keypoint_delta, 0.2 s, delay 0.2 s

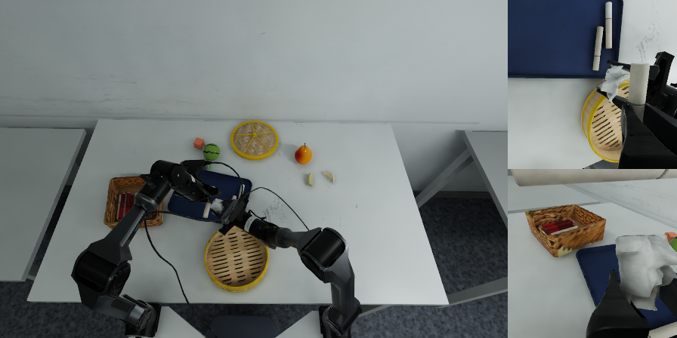R -108 920 435, -80 26 54, 54 -8 84, 43. L -131 822 417, 33 93 14, 94 -31 -17, 14. Camera 1045, 1 84 54, 100 -2 0

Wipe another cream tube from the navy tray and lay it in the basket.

R492490444503495509499495500 L500500500487504502513496498
